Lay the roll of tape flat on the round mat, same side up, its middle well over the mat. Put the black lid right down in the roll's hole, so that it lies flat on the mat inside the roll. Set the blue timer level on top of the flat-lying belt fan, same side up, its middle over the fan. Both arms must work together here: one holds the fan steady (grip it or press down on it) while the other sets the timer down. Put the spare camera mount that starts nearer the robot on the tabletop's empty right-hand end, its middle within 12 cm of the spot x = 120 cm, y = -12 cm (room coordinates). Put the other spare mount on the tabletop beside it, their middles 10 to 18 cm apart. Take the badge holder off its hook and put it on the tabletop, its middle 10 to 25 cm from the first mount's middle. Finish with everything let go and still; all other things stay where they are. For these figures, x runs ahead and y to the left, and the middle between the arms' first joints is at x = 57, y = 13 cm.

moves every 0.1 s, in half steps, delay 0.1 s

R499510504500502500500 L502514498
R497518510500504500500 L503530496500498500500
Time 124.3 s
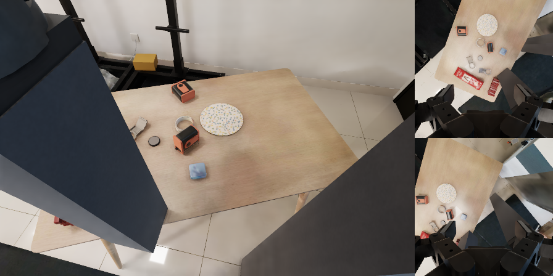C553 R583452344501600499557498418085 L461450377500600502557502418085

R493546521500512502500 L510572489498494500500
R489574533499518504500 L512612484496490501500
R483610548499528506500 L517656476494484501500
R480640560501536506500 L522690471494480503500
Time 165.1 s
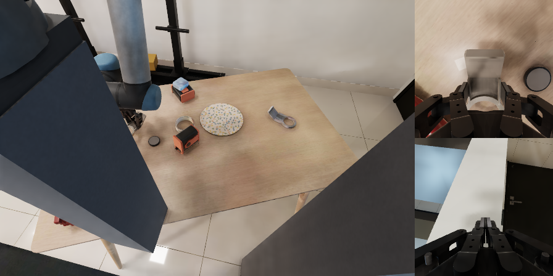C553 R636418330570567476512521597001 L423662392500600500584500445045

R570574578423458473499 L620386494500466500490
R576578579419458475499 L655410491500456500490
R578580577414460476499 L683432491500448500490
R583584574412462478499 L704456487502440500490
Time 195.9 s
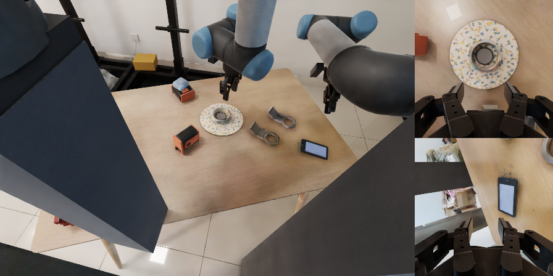C553 R617641385485559421524580555038 L523636405499600499558501581058

L515472496
L510482499
L506488501
L504492503
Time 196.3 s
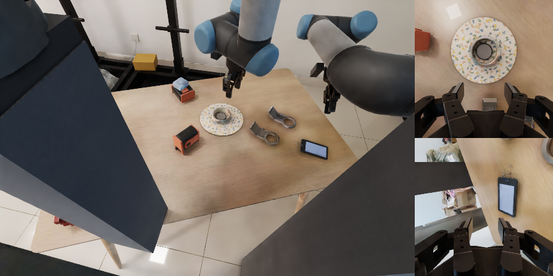C553 R617641385485559421524580555038 L525632404499600499558501581058

L503496505
L501498504
L502498502
hold
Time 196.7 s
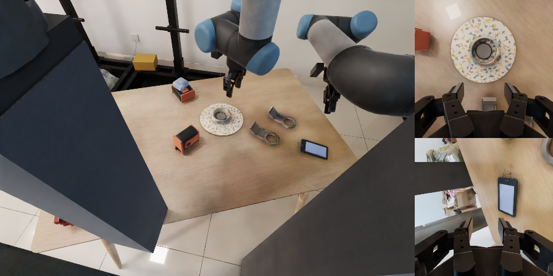C553 R617641385485559421524580555038 L526632404500600500558501581058

hold
hold
hold
hold
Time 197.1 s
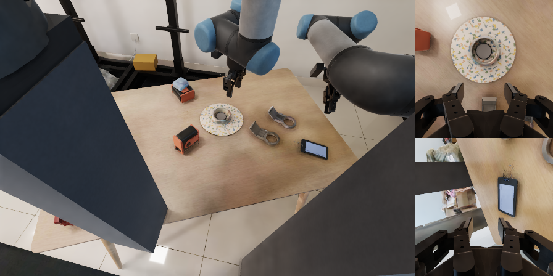C553 R617641385485559421524580555038 L526632404500600500558501581058

hold
hold
hold
hold
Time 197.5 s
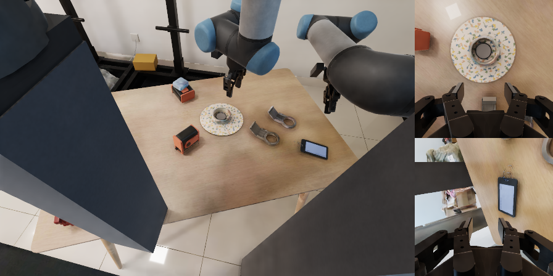C553 R617641385485559421524580555038 L526632404500600500558500581058

hold
hold
hold
hold
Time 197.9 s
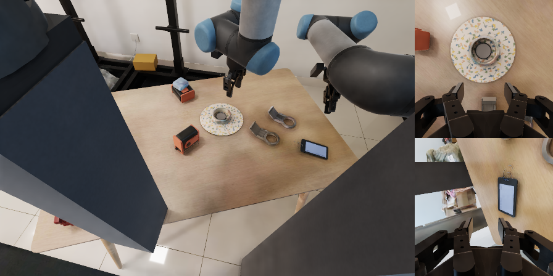C553 R617641385485559421524580555038 L526632404500600500558500581058

done
